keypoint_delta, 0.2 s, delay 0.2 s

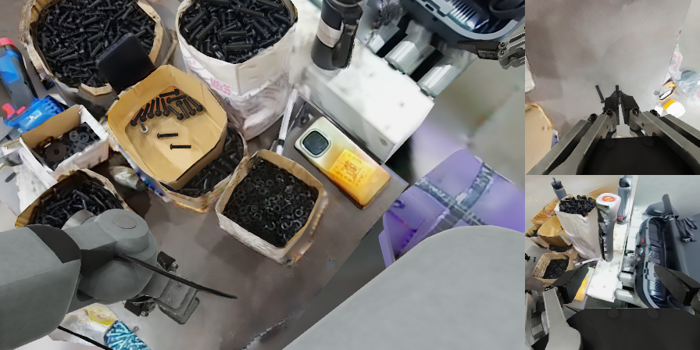R 280 684 435, -69 59 42, 53 2 85, 100. L -158 944 105, 0 100 0, -51 0 -86, 5. Camera 964, 0 95 30, 100 0 0

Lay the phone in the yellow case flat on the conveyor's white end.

L500504499496500492506500509
